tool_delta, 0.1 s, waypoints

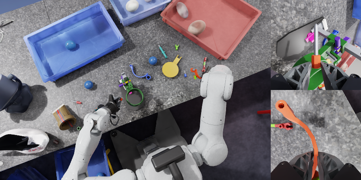R 459 1167 379, -3 97 23, -25 21 -95, 8. L -89 1069 206, 41 70 58, -9 -61 79, 15. Camera 1257, 0 97 24, 100 0 0

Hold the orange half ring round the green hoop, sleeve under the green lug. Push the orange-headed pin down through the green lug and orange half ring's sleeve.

R488504497499499515492 L491517500495495486485
